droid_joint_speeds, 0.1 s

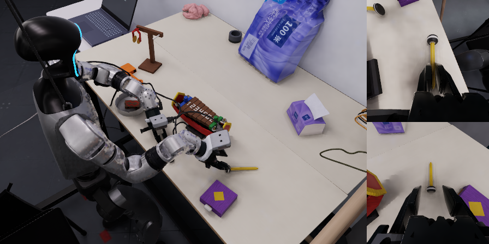R joints -31 -10 -22 -13 34 78 -40, 371 -248 57, 69 -32 -65, -41 -91 1, 44. L joints -54 28 -62 -3 -26 39 -39, 241 -68 17, -3 -69 -73, -100 9 -4, 8. Camera -8 -657 851, 32 58 -75, 88 -48 0

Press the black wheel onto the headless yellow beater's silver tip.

[0.00, 0.00, 0.00, 0.00, 0.00, 0.00, 0.00, 0.46, 0.00, 0.00, 0.00, 0.00, 0.00, 0.00, 0.00, 1.00]
